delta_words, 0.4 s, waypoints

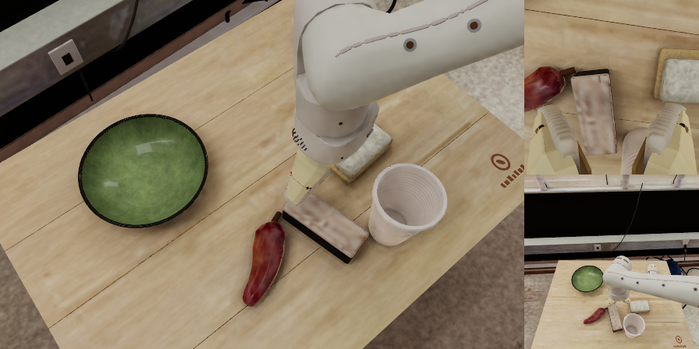R 87 592 307, 0 100 1, 69 -1 72, 95. Camera 704, 1 89 46, 100 -1 0

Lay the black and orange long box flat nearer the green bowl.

R left 9 down 30 near 16 tipnear 1 ccw 5 close 1
